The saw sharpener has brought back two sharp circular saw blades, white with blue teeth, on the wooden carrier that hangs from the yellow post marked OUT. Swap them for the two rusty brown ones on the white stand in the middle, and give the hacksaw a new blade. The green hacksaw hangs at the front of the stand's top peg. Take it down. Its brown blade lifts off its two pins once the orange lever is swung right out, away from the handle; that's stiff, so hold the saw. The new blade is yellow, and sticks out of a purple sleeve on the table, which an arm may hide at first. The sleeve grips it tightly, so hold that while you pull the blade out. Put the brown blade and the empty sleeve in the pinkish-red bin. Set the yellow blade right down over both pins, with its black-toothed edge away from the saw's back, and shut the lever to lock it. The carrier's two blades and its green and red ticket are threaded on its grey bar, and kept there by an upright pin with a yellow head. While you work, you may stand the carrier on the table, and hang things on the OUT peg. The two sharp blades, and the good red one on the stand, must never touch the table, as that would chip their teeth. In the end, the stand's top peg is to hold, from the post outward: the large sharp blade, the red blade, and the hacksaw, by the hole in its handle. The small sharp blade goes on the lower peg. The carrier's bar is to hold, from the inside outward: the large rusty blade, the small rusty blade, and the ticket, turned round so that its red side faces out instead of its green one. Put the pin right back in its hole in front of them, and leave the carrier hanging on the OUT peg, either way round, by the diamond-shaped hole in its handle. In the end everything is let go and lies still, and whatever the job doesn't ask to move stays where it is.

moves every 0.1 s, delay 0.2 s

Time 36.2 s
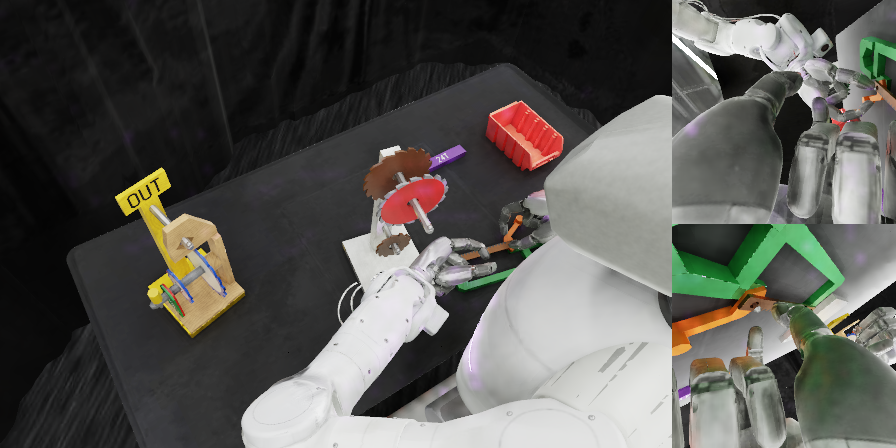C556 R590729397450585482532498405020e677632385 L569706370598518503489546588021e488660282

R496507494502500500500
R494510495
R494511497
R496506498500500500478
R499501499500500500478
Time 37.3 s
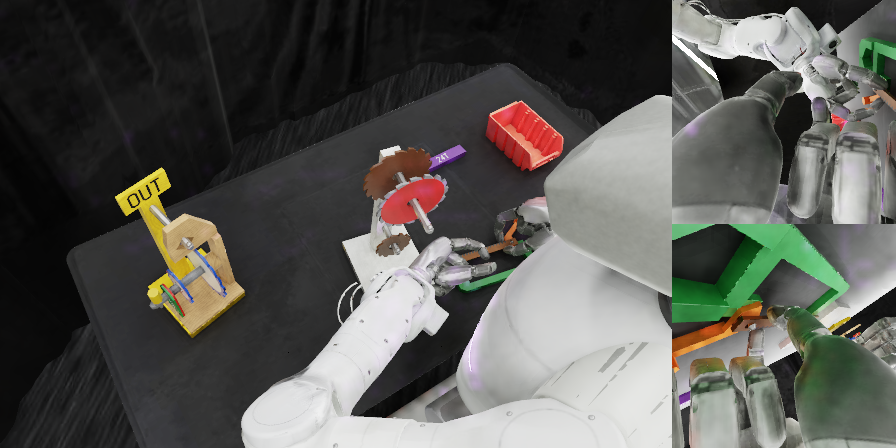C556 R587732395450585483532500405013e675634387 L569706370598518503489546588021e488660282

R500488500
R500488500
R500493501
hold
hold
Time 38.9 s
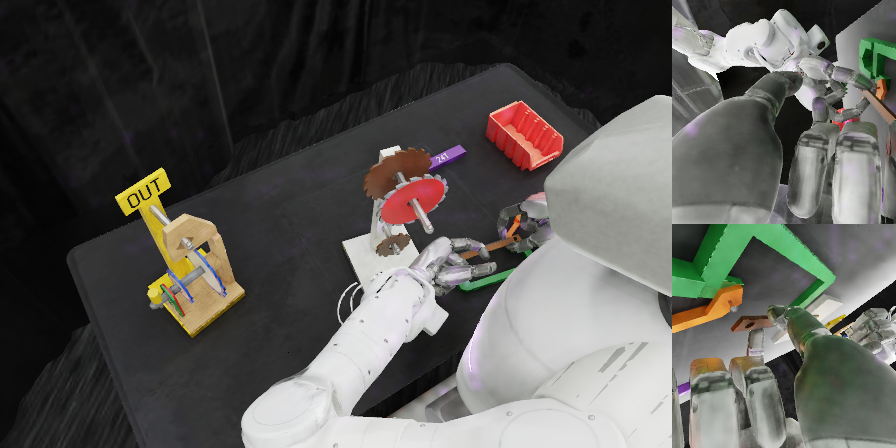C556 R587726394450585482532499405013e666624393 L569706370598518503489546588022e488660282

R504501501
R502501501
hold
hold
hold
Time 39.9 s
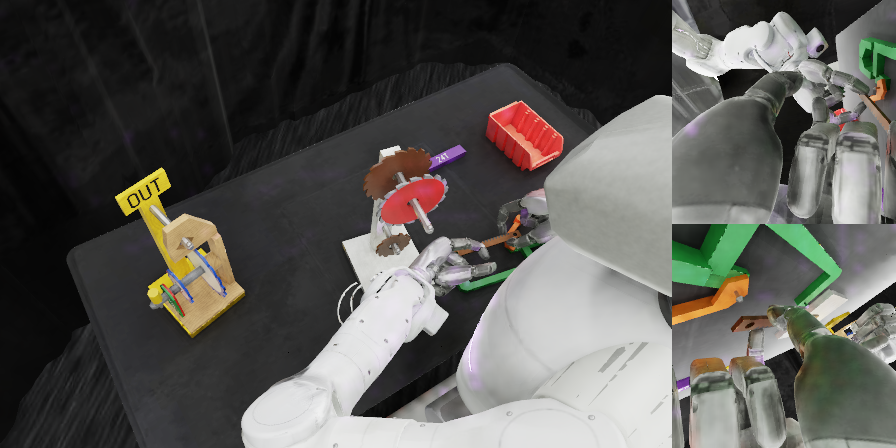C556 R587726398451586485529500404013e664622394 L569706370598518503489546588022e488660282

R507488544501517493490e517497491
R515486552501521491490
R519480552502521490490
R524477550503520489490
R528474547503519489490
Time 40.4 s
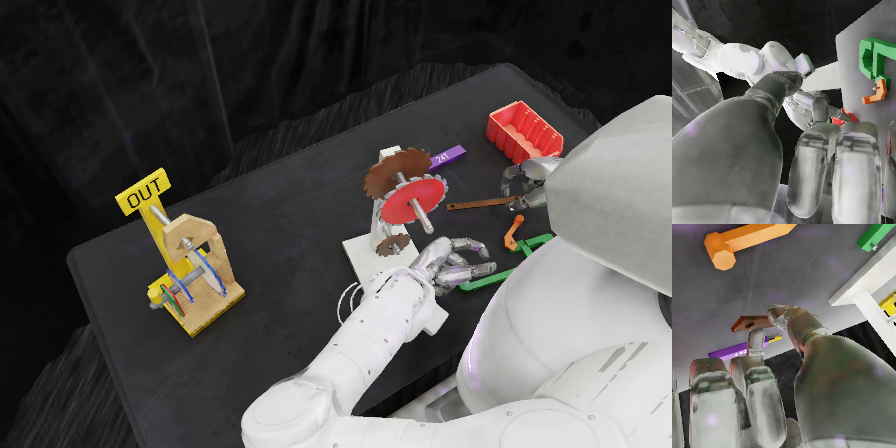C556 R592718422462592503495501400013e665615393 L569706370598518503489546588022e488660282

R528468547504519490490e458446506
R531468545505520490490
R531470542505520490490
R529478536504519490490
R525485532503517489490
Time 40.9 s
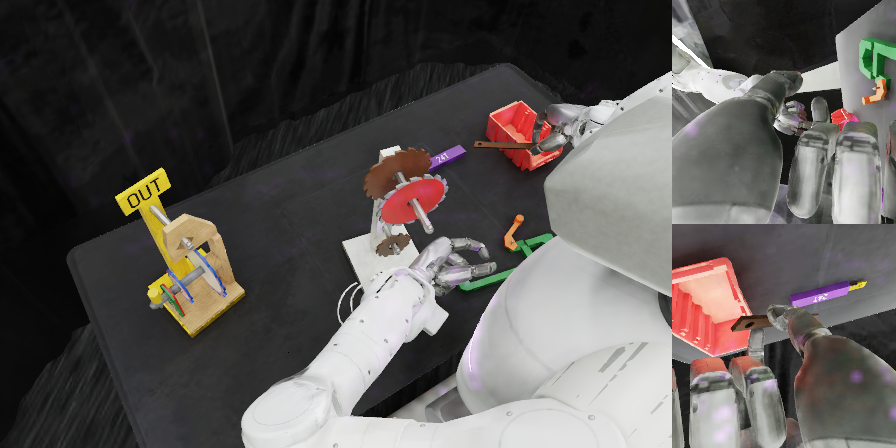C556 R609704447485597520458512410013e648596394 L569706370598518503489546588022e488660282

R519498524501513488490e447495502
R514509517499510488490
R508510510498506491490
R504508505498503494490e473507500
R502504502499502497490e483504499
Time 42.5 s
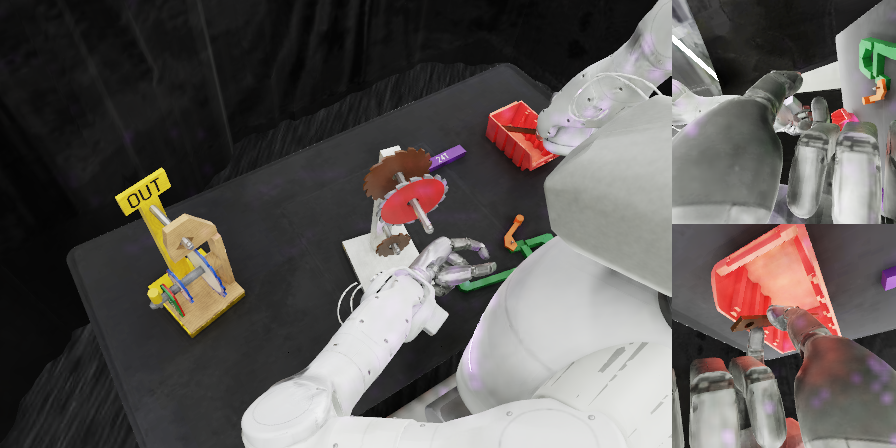C556 R618715459508598518435519426013e617601396 L569706370598518503489546588022e488660282

R500506500500500500514e485505498
R500501500500500500513e481501495
R499499501500499500509
hold
R500495500
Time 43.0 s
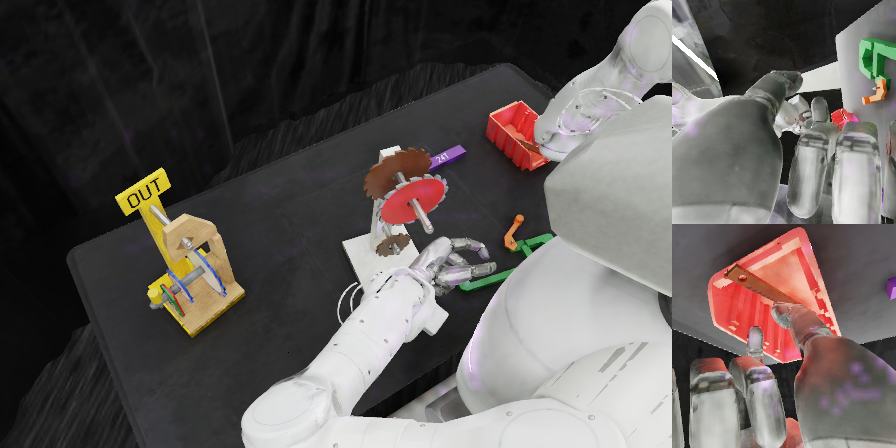C556 R618718459508598518435519426021e612604395 L569706370598518503489546588022e488660282

R500490500e487493493
R499482500e485485490
R496474500500498500500
R492481501499494501500
R487490501499490502500
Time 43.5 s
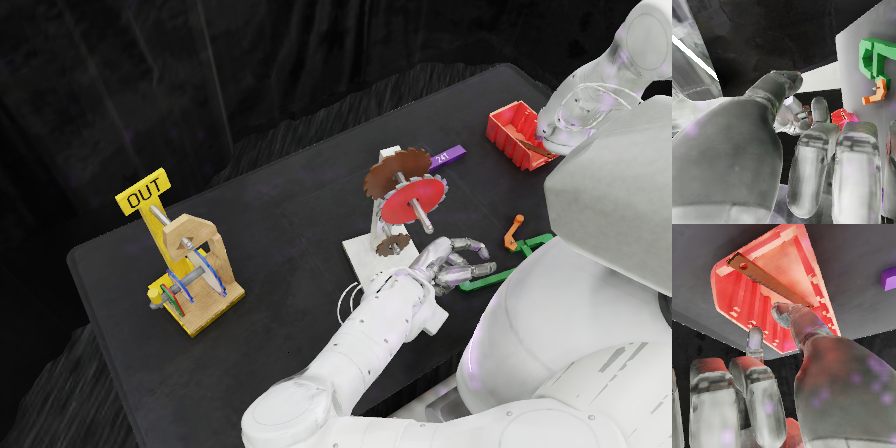C556 R618711459508598518436519426021e609600393 L569706370598518503489546588022e488660282

R477497501498485503505
R469502501497481503505e496500498
R459507501496476504506
R452511501495472505505
R449516499495471506507
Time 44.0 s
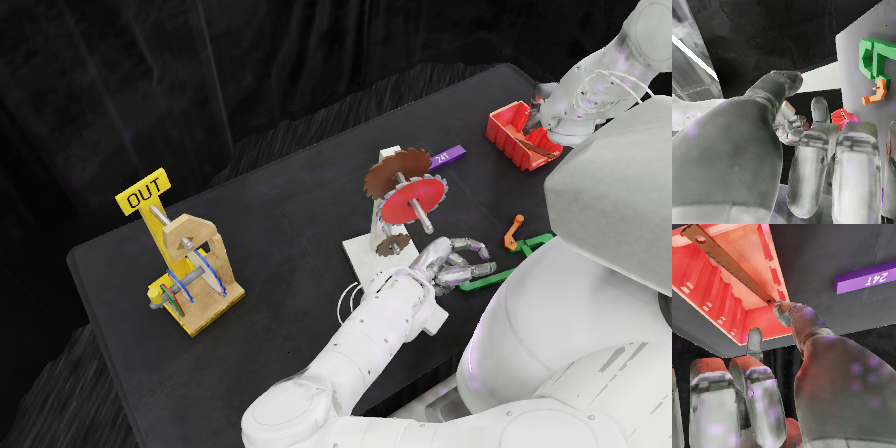C556 R603710460497599514463512408027e609597392 L569706370598518503489546588022e488660282

R448519498496470506505
R450520496496470506505
R452521495496470506500
R459520495496473505500
R465519494497477504500
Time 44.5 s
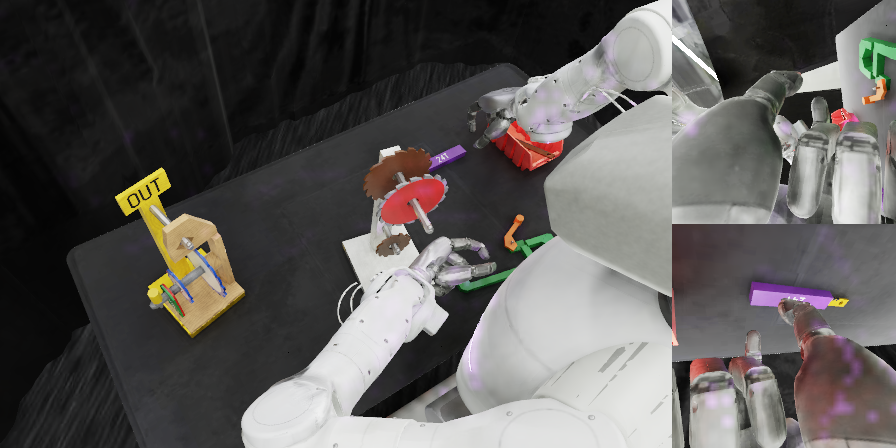C556 R574720458481598500519503402035e607609395 L569706370598518503489546588022e488660282

R473516494498482503500
R479513495499485503500e506526503
R487509497499490502500e508518503
R494505498499495501500
R496502498
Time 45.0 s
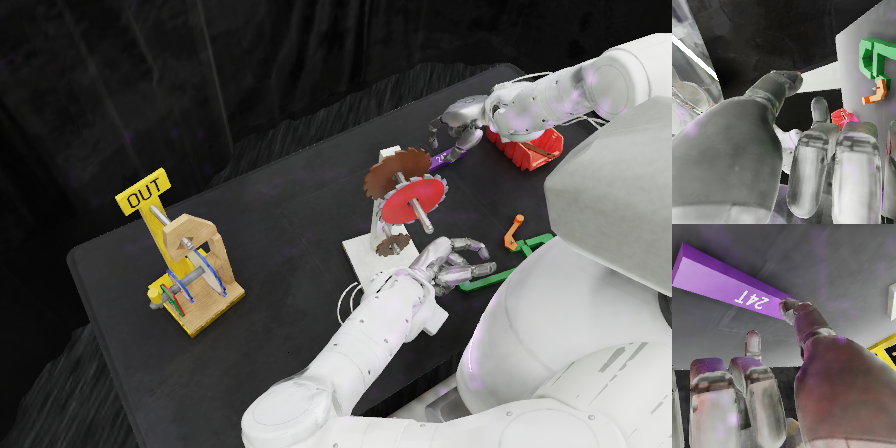C556 R561727455478597490550502413035e608623397 L569706370598518503489546588022e488660282

hold
hold
hold
R498506498 L497497497502500501500
R497512497 L495495493504501502500
R497513497 L489490487510501505500
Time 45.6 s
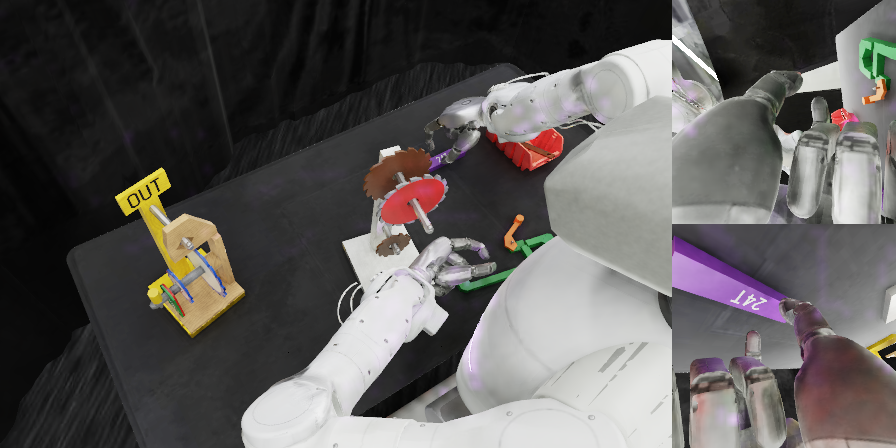C556 R559729455477597489552502414035e608627397 L569705369598519503489545589022e487659280

R497512498 L484486481516500508500
R498508498 L477479475521500511500
R499504499 L473473469525501513500
R499502500e507503502 L473469471527502515500
R500502500e508503502 L476467474527503516500
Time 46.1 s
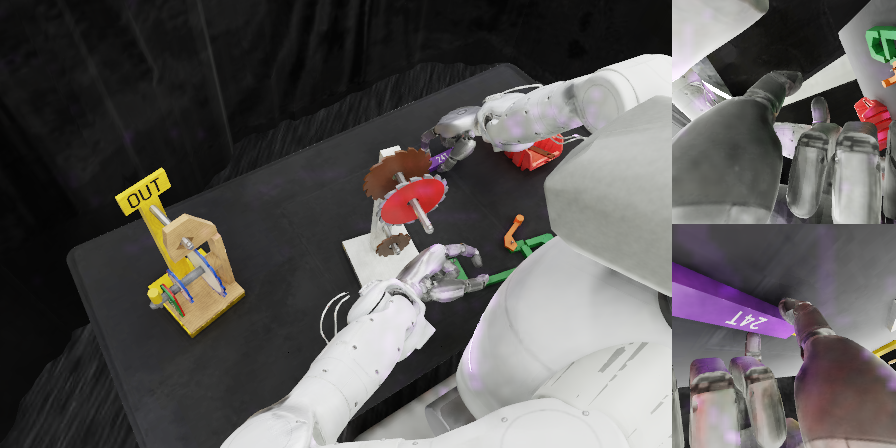C556 R558734453478597489552502414035e608631396 L560696357594534509486511598022e482652267

R501501501500500500464 L480462481527504517500
R501501500500499500464 L484459486528505517500
R500501500500500500479 L489456494529508518500
R500501500500500500479 L492454500528509520500
R500496500499500500479 L496453508528509521500
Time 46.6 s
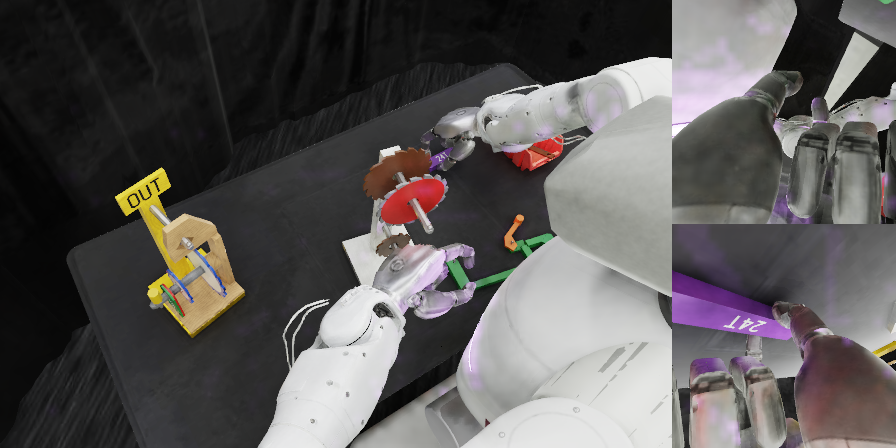C556 R558734454477597489552502415023e609631397 L551675348581554524502457590022e479639252

R501491499 L499454513528510521500
R500479499499500500490 L502454519528510521505
R499471497497500501490 L503453523528509522505
R499467491491499504490e519473506 L504452527528507522500
R500465485486498505490e526476507 L504452531529506521500
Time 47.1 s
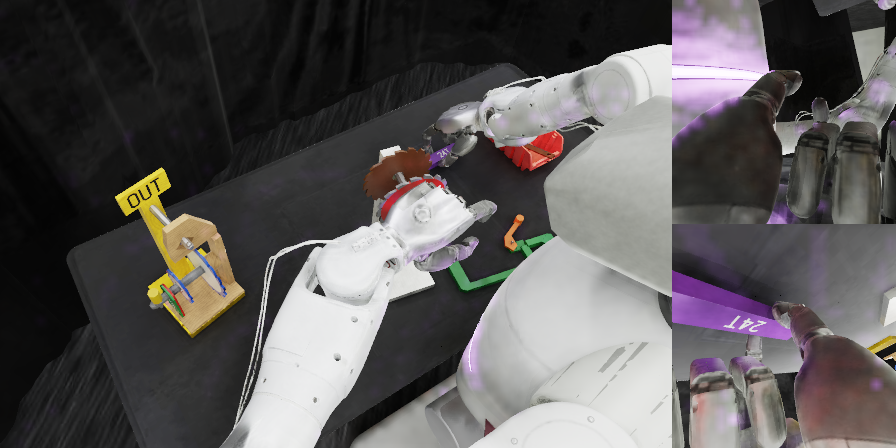C556 R558726452477596485552499415023e612624398 L550650356561566544541426554025e478632257

R500458479482499507490 L505453533529506520500
R499453473478498508490 L506455533529505520500
R499452471478498508490 L506461530526505518500e503474529
R499452469478498509490e535482501 L506467528523505516500e505472526
R499452468478498509490e539487500 L505475522519505513500
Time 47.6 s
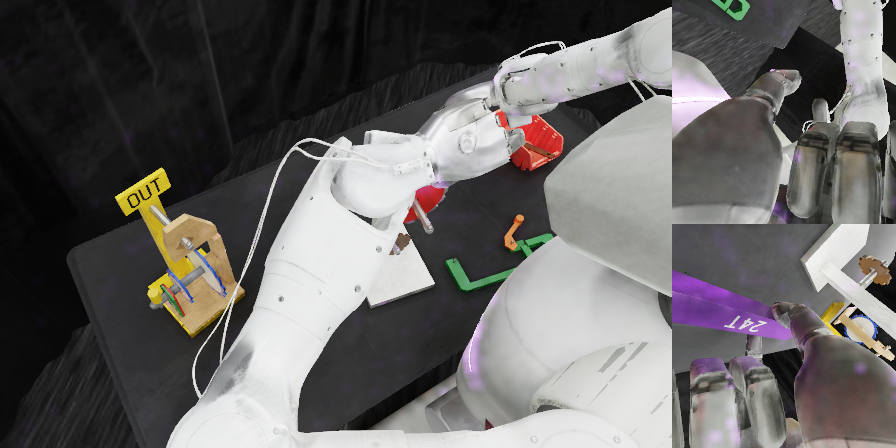C556 R558704439468581451557475421023e623610399 L551626374542555572573432509026e477623272

R501453468479498508490 L505481517515504511500
R501453467479497508490 L503488512510503508500
R500452468479498508490e533495496 L503493507506502504500e505480504
R501453468480498507490e537500495 L502497503502501502500e504478499
R503453468480497507490 L500497500
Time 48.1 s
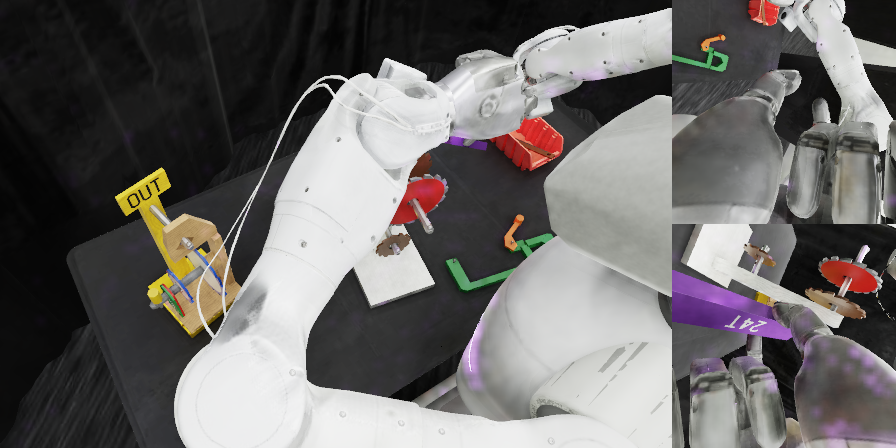C556 R558678420461548422566455440023e639603398 L553617383538543582584446489026e479614281

R502452468479497508490
R502452468479497508490e529505493
R504453468480496508490e531509493 Le503487497
R506454469480496508490 Le504484497
R505457472482496507490 L501498500
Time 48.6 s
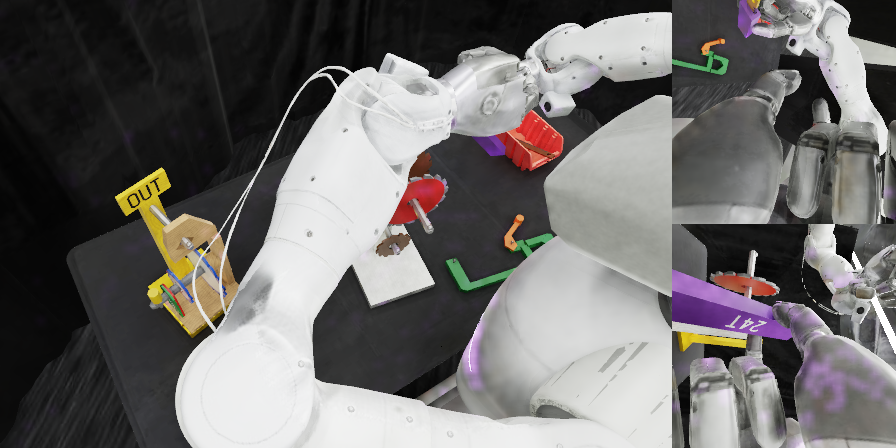C556 R560651402463508407576445465023e655603395 L553617383538543582584447489026e480609280

R504462474484496506490
R503470480487497505490e515507495
R503476485490497504490e513509496
R503484490493498503490 Le504487497
R501491494496499502490 Le504487497
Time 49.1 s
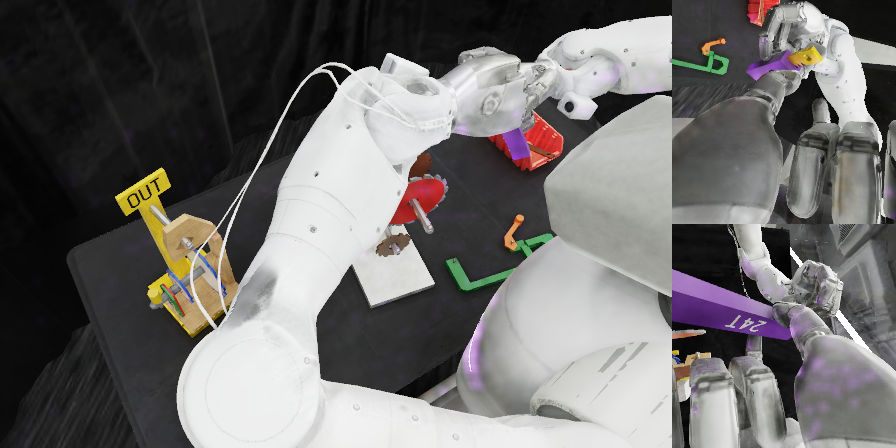C556 R562632389471478407583446486023e663604392 L553617383538543582584447489026e481606280

R500495498
hold
hold
hold
hold
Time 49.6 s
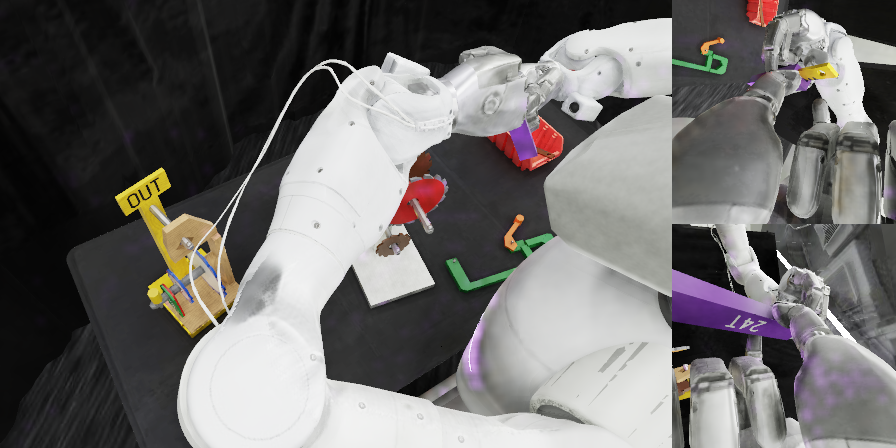C556 R562630387472475407584447489023e665605392 L553617383538543582584447489026e482604279

hold
hold
hold
hold
L502502503500499500500
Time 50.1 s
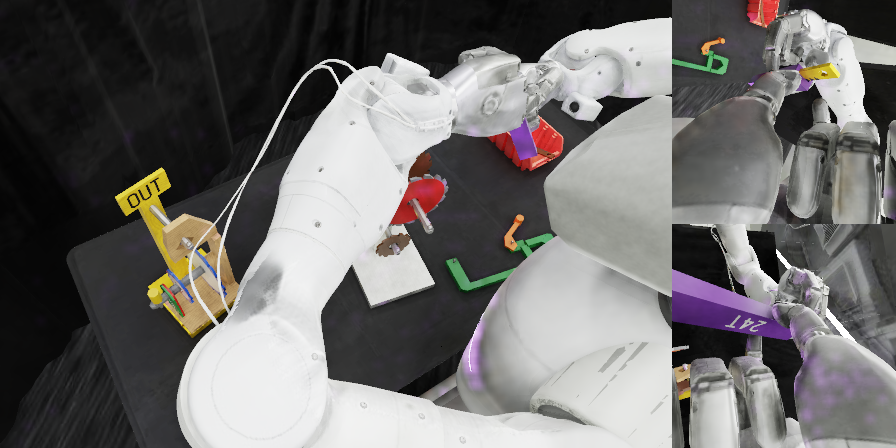C556 R562630387472475407584447489023e665605392 L553616383538543582584447489026e482603280

L503504506499498501500
L505507510498498502500
L507508512499498503500
L506507509499498502500
L504505507e506489505
L502503504499499501473e505488502
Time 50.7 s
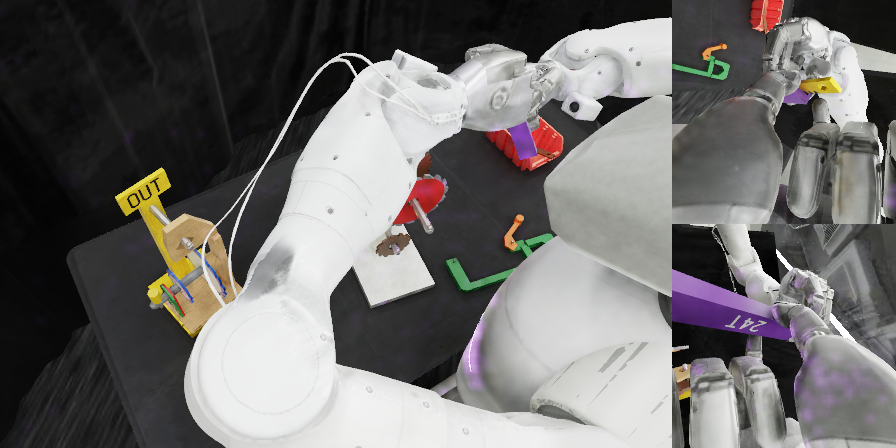C556 R562630387472475407584447489023e665605392 L555619387534546582586449493026e483602283

L501499500500500501473
Re503505500 L500500499500500500482
Re503506500 L500501500500500500482
R502505500 L499499500500500500482
R504507499 L498497500
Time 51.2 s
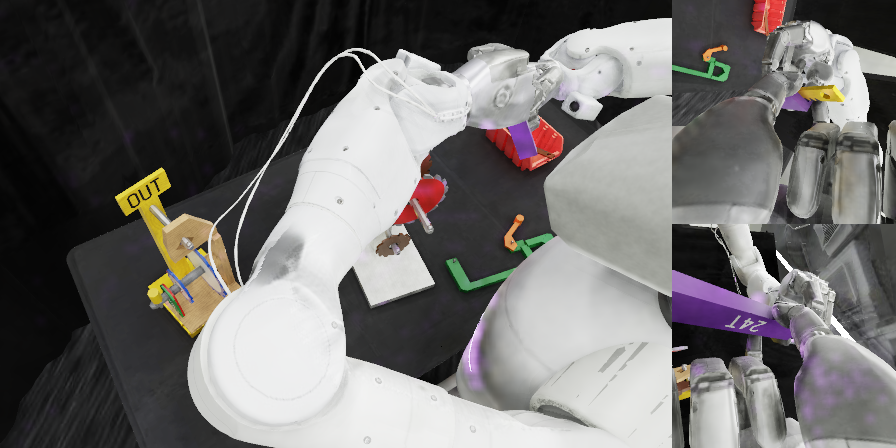C556 R562630387472474407584447489023e665606392 L556620388533546582586450494022e485599284

R507512498 L496493501e503492498
R508514498 L495492501500500500487e504491498
R508515498 L495492502500500500487
R508514498 L496493501500500500487
R500500500 L500500500
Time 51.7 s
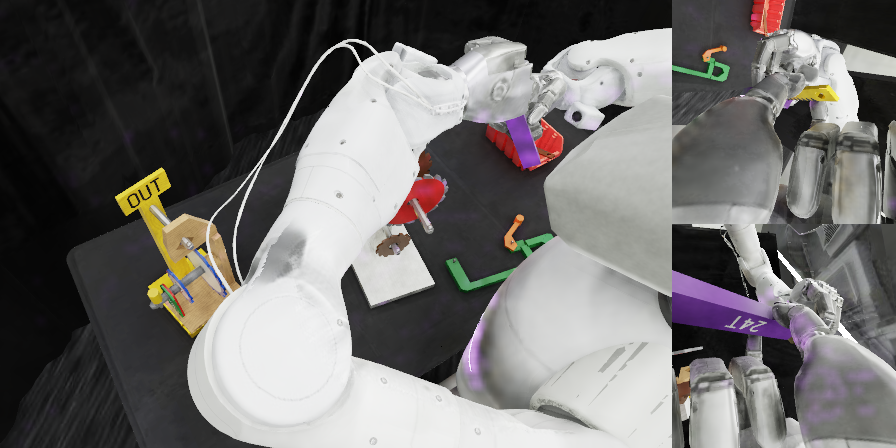C556 R566636387472475407584447489023e667608391 L554617389533546582586450494016e486597283

R500500500 L500500500
R502503499
hold
hold
hold
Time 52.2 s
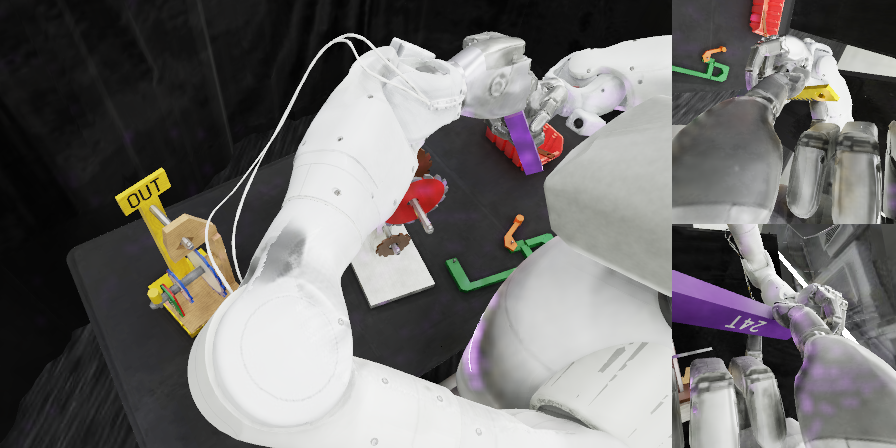C556 R567638386472475407584447489023e667609391 L554616389533546582586450494016e486597283

hold
hold
hold
L501502500
L501503499
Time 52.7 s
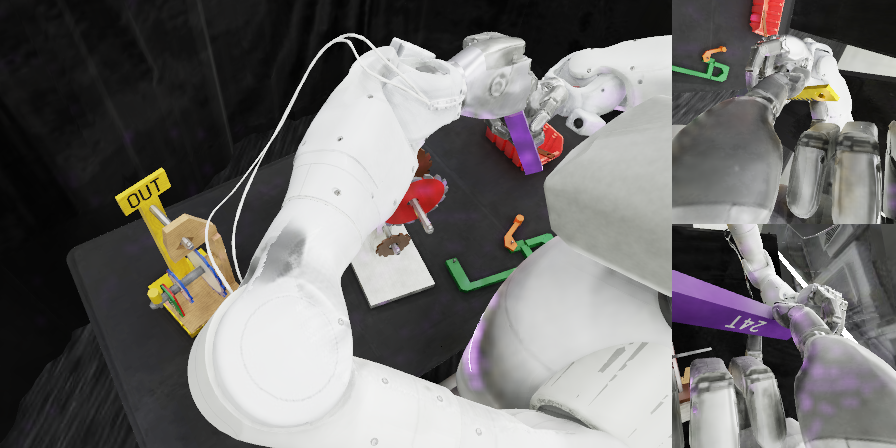C556 R567638386472475407584447489023e667610391 L554616389533546582586450494016e486597283

L501502499
hold
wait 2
R502504500e504507499 L498498501
R504507499e505509499 L497496501
R507511498 L496493501
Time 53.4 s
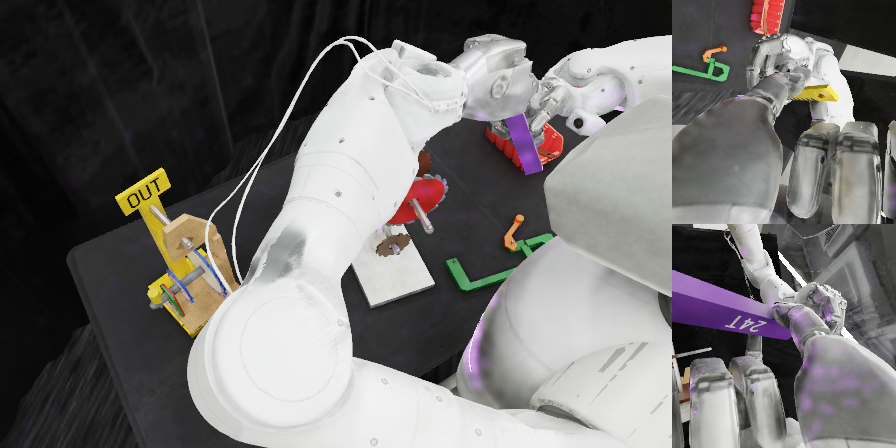C556 R567638386472475407584447489023e668610391 L554617389533546582586450494016e486597283

R508513498 L496492501
R508514498 L496492501
R508514498 L495491501e504491498
R507513498 L496492501e504491498
R507513499 L497494501
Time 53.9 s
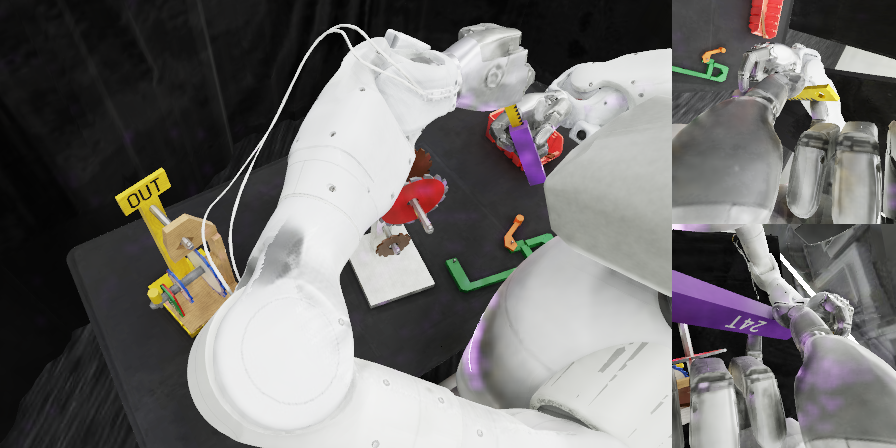C556 R571645385472475407584447489023e670614391 L551612389533546582586449494016e486595283

R506511499e505510498 L499497500
R505508499e505510498
R503505499
hold
hold
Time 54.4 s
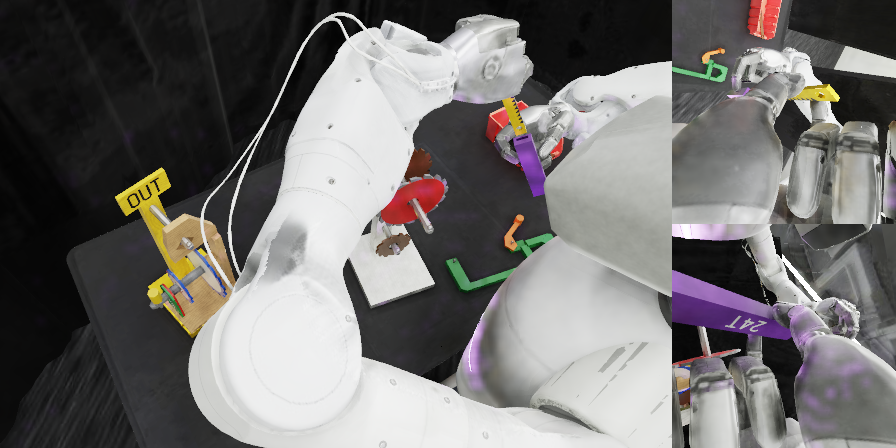C556 R574650385472474408584447489023e671617390 L551611389533546582586450494016e487594282

hold
R502504500 L498497500
R505508500 L495493500
R504512506501503498490 L493499496499499498490
R502515513501505496490 L492507491497498497490
R502521523502509494490 L487516484494496494490
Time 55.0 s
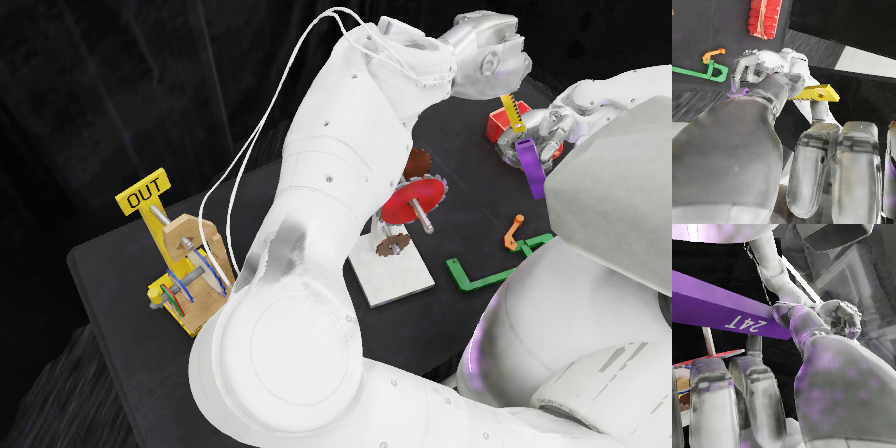C556 R575653386470476408583446487023e672618390 L549610388533547582586449494016e486594280

R502526530503512492490 L483523477492495492490
R504529538505516490490e507507495 L478532471490494491490
R506531544506520489490e510507494 L475539467489495491490
R509531547506522489490 L475542466489496491490
R509530548507522488490 L477543467489496492490e495519465
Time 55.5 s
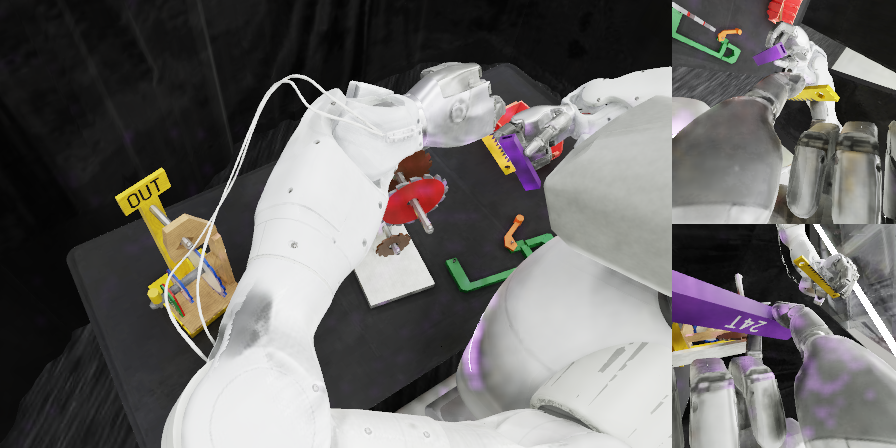C556 R576668404444489418567436462023e674620389 L540625375534555576578438510016e482602267

R511529548507523488490 L479545468489495491490e498519467
R513528548506523488490 L482546468488494491490
R516527548506523487490 L486550471486493490490
R518526547506524487490 L490552474485491489490
R520524547507525486490 L496553479483489488490
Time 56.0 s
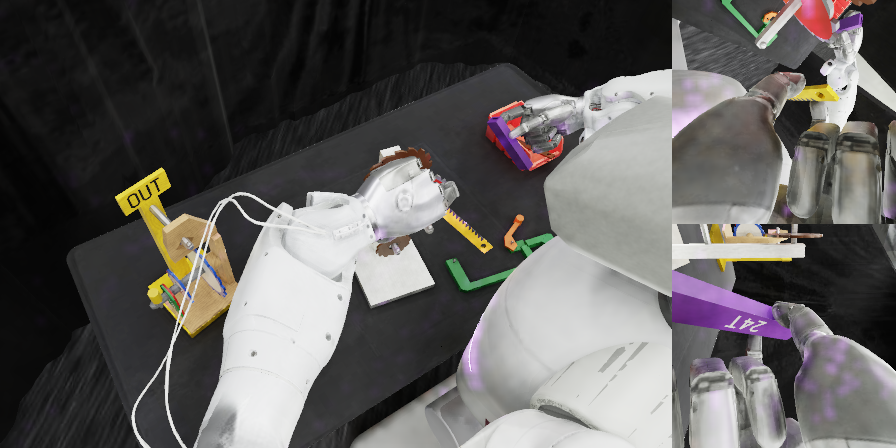C556 R582684431414515450527432432023e677620386 L530650357537565566564431533016e480613251

R522522547507525485490 L500553484482487488490
R525520545507526485490 L505553493480486489490
R527519543507527485490 L509552500479486489490
R525517535506524486490 L516551508480486490490
R523515527505522487490 L520550514480485490490
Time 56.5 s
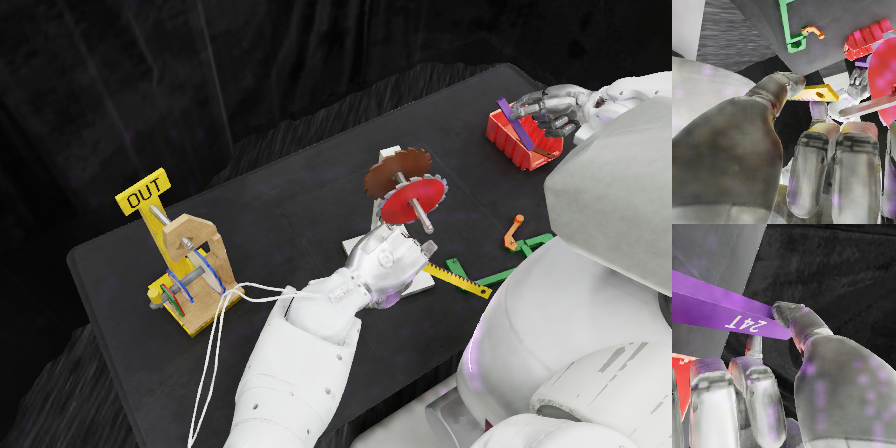C556 R595696457410544501471443423023e677620386 L531679351539578550536438570016e479621251

R519512520504518490490 L525547520480486491490
R515511514504514493490 L529545525481487491490
R510508509503510495490 L533543528483488492490
R505504505501505497490 L535541529485488493490
R503502502 L536539531486488494490
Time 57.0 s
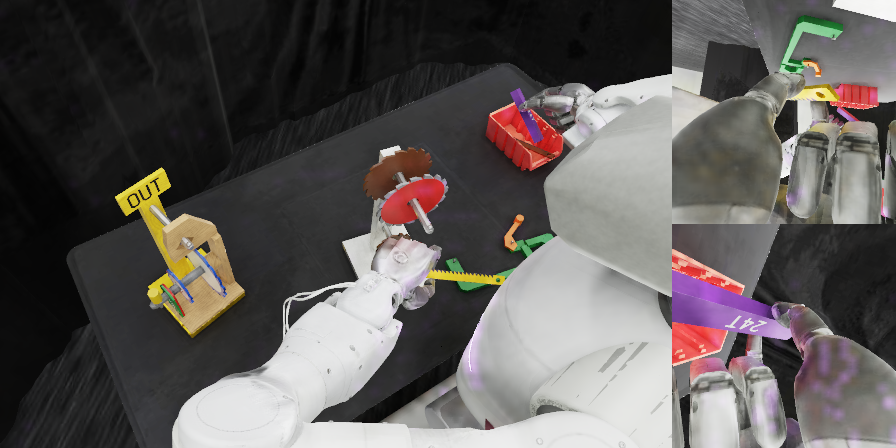C556 R605702468424557531440456433023e674621389 L544704363542585531504464593016e479628277

L536538532485487494490
L530535531485487495490
L524532529486487496490
L519525524488489497490
L515520519490492498490
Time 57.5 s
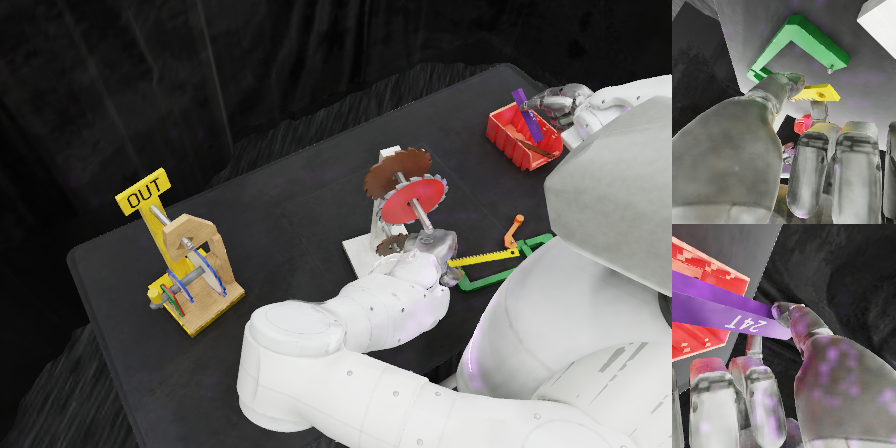C556 R606702468425558532438457434023e673621389 L560724381545587519476491597016e488641301

L509514513494494499490
L506508507496497500490
L502504503
hold
hold
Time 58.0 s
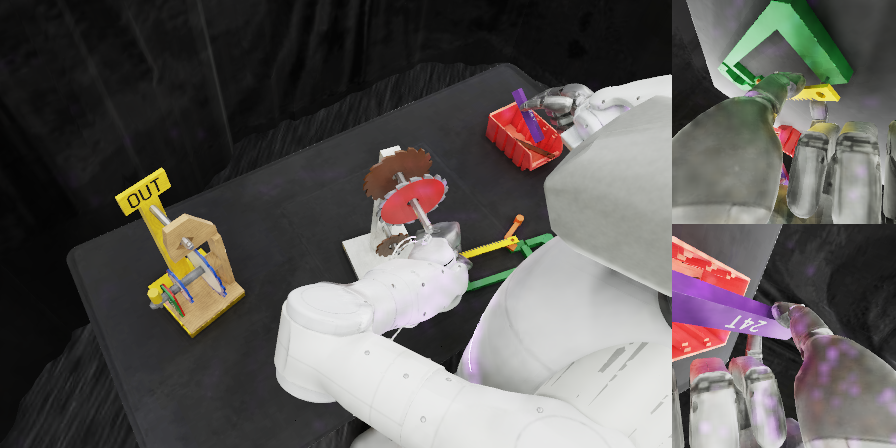C556 R606702468425558532438457434023e673621389 L564730387545588513467502595016e496648308

hold
R500505500 L501503500
R500509500500500499490 L502504500
R500517500500499498490 L501504500
R500523499500499497490 L500504500
R499521498 L501504500
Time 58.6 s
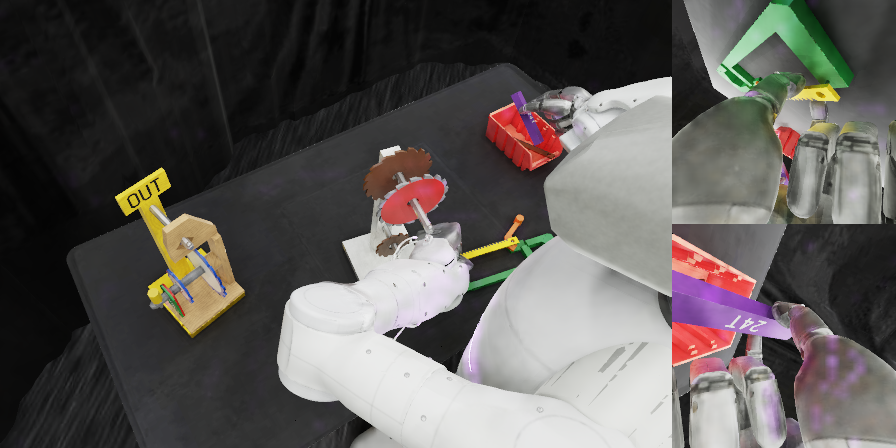C556 R606707468426559532437458434023e671622391 L565732387545588513467503594016e496648309

R499516500 L501504500
R500514500 L500504500
R499514500 L500503500
R499512500 Le502496504
R499509499 Le502495505
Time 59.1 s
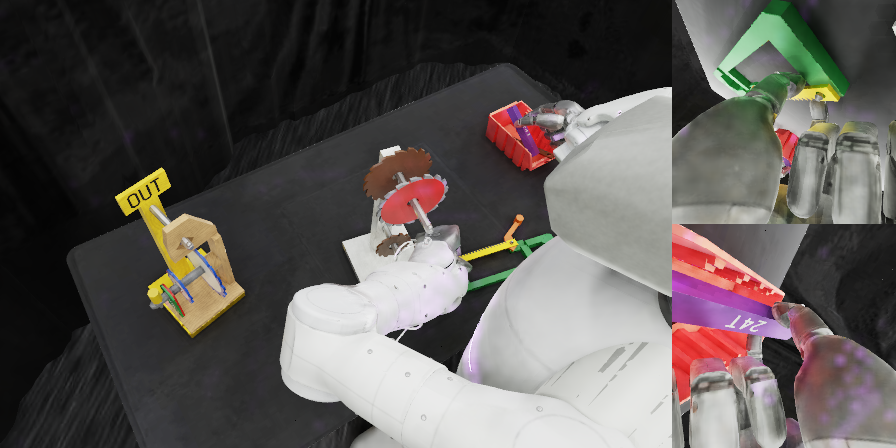C556 R606716468427561532437459434023e666626393 L565733387545588513467503594016e497649309

R499505500499499500514
R499501500499499500512
R499500500500500500509
hold
hold
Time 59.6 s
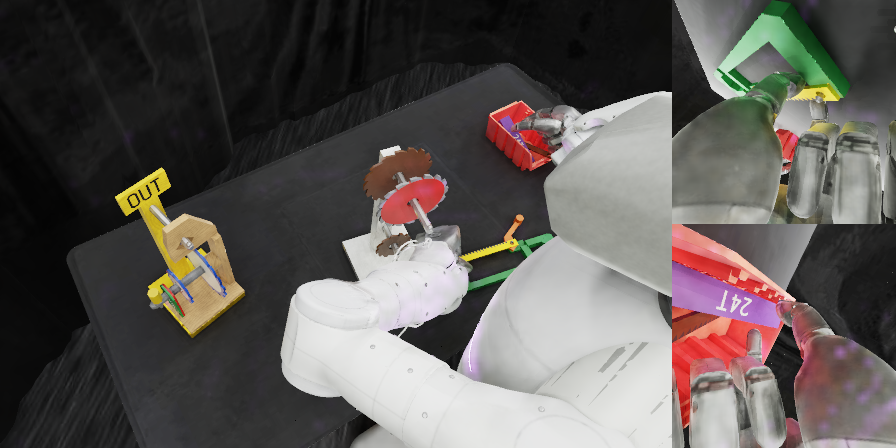C556 R606719468427561531437459434029e664628394 L565734387545588513467503594016e497648310

hold
hold
hold
R500494500 L500500500500499501514
R500489500 L500500500500499501511
R500482499501499499500 L500500500500500500508
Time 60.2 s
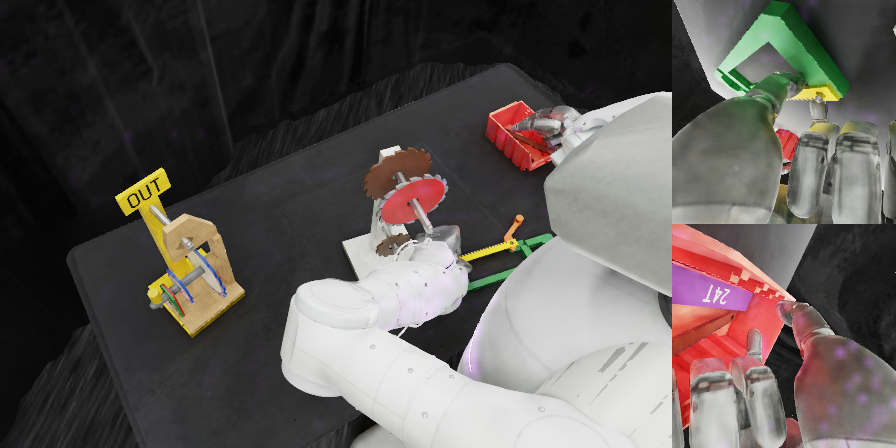C556 R606718468427561531437459434029e665627393 L565734387544589513467502594016e497648310

R499477498501498498500
R497485493503493495509 L500494500
R494493488505488492509 L500489499
R492499478507482489516 L493483492
R490502470509478486513 L489479485
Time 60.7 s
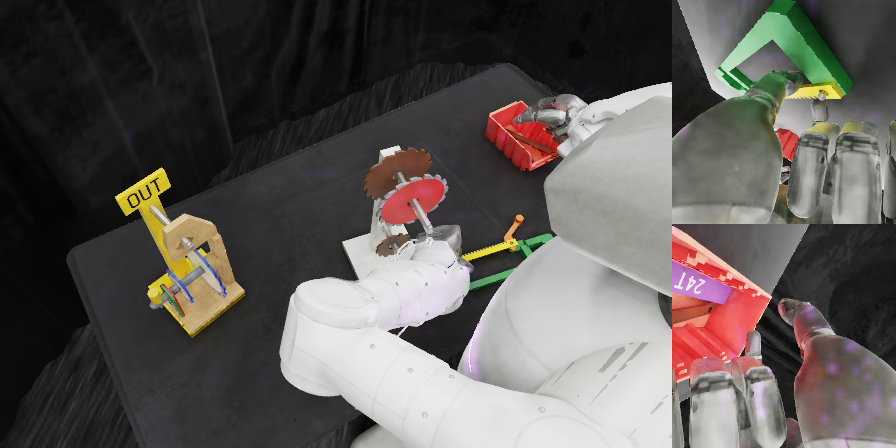C556 R604710465429565526442467425037e670622391 L565731387545589513467503594022e495645308

R492506461509474485521 L479476476500499499500e478473481
R493508454509471485517 L472474467e474469471
R497514449508471485522 L462477468500498496500
R500517447507471486516 L454481469499498493500
R504519446505473487513 L448482470498498492500
